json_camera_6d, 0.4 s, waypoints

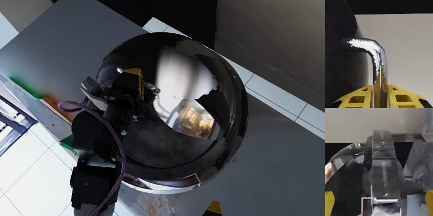R 133 256 702, 30 -87 40, 14 46 88, 92. L -57 -72 609, 32 -86 39, -12 -45 -89, 11. Camera 995, -13 -43 -89
{"right": {"position": [0.133, 0.256, 0.702], "rotation": [0.944, 0.209, -0.254, 0.136, 0.456, 0.880], "gripper": 0.092}, "left": {"position": [-0.057, -0.072, 0.609], "rotation": [-0.941, -0.233, 0.245, -0.120, -0.447, -0.886], "gripper": 0.011}}

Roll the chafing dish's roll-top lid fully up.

{"right": {"position": [0.133, 0.256, 0.703], "rotation": [0.945, 0.206, -0.253, 0.136, 0.454, 0.881], "gripper": 0.093}, "left": {"position": [-0.045, -0.083, 0.615], "rotation": [-0.936, -0.233, 0.264, -0.137, -0.451, -0.882], "gripper": 0.005}}
